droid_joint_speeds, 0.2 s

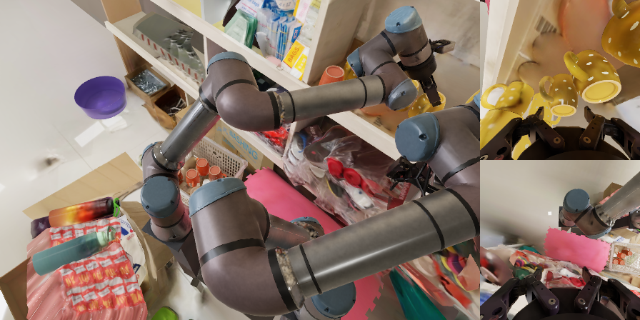R joints 45 -125 105 -70 -90 -45, 253 -344 1077, 0 0 -100, -1 100 0, 88. L joints 42 -51 49 -126 -103 14, 657 -335 1074, 24 -61 -76, 92 40 -2, 88. Camera -248 -144 1723, 49 28 -82, 49 -87 0

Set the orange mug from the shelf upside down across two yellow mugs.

[0.00, 0.00, 0.00, 0.00, 0.00, 0.00, 0.00, -0.03, -0.35, 0.42, -0.25, 0.30, -0.63, 0.00]
